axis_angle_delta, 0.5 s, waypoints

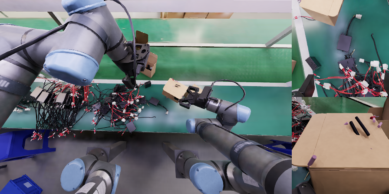R 430 -224 193, 49 76 -42, 84 -54 0, 75. L 436 7 348, -2 -32 -95, -98 21 -5, 88. Camera 202 -32 748, 33 2 -94, 3 -100 -1

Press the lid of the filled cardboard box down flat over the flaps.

right position: 0.0 0.0 0.0; rotation: -0.02 0.95 -0.31 0.3; gripper: 3.5
left position: -2.6 8.3 0.2; rotation: -0.13 0.23 0.96 12.2
